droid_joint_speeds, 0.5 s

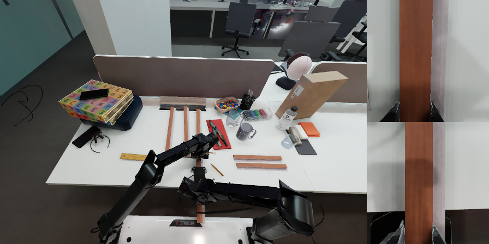R joints 66 92 52 -40 27 65, 185 -71 42, 44 -6 -90, -3 -100 5, 24. L joints -50 143 125 -59 -15 -46, 374 -80 20, 31 -1 -95, -3 -100 0, 24. Camera -59 14 813, 66 0 -76, 2 -100 2

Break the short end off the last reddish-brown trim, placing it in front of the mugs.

[0.01, 0.00, 0.00, -0.02, 0.03, 0.00, 0.91, 0.00, 0.00, -0.02, 0.01, 0.00, 0.00, 0.89]
